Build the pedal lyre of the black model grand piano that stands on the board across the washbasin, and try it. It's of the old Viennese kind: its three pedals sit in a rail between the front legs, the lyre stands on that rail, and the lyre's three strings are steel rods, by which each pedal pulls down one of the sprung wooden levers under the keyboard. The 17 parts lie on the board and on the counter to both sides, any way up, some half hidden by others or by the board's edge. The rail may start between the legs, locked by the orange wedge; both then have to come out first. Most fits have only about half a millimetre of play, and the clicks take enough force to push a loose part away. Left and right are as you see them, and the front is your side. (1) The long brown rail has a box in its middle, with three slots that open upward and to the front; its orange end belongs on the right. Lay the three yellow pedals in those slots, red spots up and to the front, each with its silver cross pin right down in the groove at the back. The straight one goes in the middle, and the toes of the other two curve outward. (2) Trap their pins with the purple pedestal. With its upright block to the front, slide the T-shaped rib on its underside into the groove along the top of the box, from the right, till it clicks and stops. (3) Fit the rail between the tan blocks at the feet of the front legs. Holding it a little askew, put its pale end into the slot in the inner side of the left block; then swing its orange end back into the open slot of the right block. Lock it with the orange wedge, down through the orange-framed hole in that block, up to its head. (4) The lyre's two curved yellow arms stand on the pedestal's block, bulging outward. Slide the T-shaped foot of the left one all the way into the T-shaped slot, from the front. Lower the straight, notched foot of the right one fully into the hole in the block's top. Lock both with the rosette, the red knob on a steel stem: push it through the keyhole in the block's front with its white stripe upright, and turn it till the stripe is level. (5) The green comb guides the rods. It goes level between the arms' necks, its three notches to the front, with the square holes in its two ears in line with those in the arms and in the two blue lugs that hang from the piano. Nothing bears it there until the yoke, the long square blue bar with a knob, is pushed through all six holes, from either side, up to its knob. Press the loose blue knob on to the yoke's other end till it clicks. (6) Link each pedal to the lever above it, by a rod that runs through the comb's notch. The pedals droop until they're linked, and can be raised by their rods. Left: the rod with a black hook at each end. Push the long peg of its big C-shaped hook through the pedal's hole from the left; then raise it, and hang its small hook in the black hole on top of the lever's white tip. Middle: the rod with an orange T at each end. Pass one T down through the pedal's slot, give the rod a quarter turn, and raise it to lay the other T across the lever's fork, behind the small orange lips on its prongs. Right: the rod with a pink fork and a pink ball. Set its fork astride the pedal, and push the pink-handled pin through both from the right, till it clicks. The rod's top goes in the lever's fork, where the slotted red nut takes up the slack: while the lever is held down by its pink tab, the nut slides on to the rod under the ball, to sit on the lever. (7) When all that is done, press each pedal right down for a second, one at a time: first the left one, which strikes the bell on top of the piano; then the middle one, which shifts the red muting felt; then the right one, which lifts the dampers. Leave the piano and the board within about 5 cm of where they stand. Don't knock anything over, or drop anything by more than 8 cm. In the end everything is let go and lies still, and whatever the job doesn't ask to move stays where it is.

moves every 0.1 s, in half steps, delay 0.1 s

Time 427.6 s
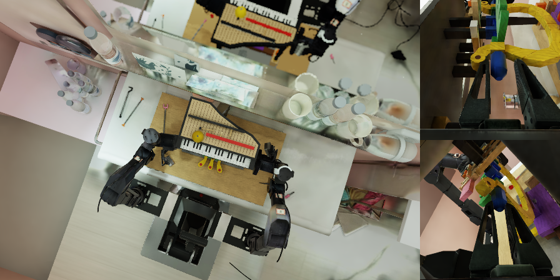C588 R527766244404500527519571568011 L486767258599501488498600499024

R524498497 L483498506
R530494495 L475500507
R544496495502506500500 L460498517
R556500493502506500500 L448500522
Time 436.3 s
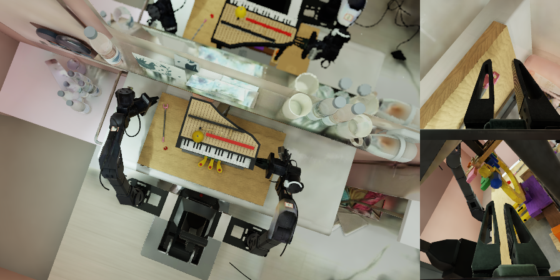C588 R539765241404499528520570568008 L437800309557569545544429554019

L468518502475470497500
L470516500475470497500
L468516502473468497500
L470516500475468497500
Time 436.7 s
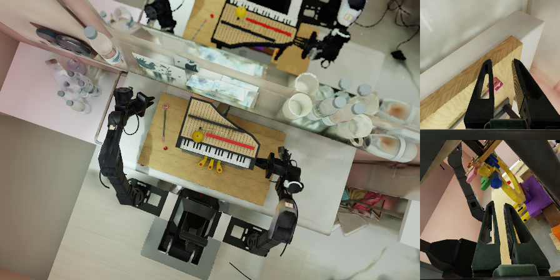C588 R539765241404499528520570568008 L432803309550575543530438572019

L468516500477468497500
L467516496475468497500
L468516498476468499500
L467514496478468499500
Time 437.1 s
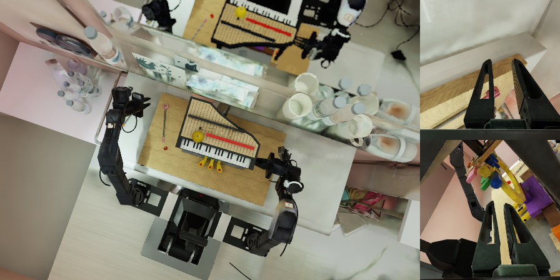C588 R539765241404499528520570568008 L427805309543581541511451586019

L469514496478468499500
L467514494478466499500
L469514494480466498500
L467514492480466500500
